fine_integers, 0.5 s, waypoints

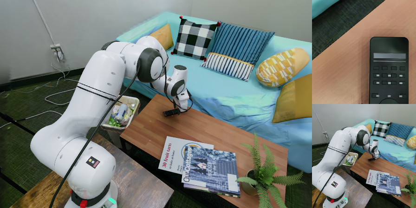R 645 29 41, -3 -4 -100, -59 -81 5, 70. Camera -26 -309 887, 55 42 -73, 60 -80 -1
64540,2861,4113,29410,-9612,-180,6972

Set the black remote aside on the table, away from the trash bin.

65311,3359,1744,29885,-9618,14,5530
